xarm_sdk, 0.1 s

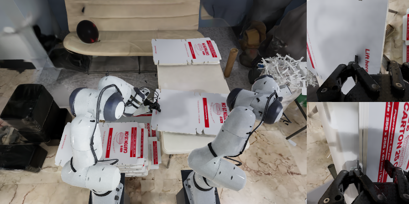R 464 -628 62, 8 60 -80, 11 79 60, 58. L 484 -45 51, -9 -63 -77, 10 77 -63, 56. Camera -181 16 1152, 56 -3 -82, -4 -100 1
right.set_servo_cartesian([464.0, -627.8, 61.9, 142.8, -0.4, 172.0])
right.set_gripper_position(558)
left.set_servo_cartesian([484.4, -44.6, 50.8, -140.6, -0.4, 172.1])
left.set_gripper_position(540)

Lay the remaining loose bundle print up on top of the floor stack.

right.set_servo_cartesian([466.6, -625.1, 70.2, 142.4, -0.2, 172.1])
right.set_gripper_position(190)
left.set_servo_cartesian([485.9, -51.4, 65.2, -140.2, -0.2, 172.1])
left.set_gripper_position(148)
